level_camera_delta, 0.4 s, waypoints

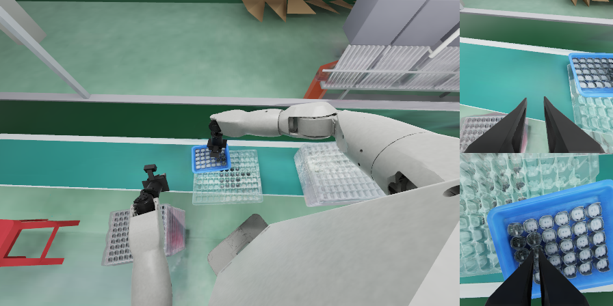R -75 835 405, -3 94 -34, -100 0 8, 8. L -337 757 253, -10 65 76, 99 0 13, 28. Base. Head -38 63. Camera 900, -1 90 45, 100 1 0

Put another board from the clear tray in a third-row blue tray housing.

R500501500500500500515 L499500500500499499502 B500500499 E500500
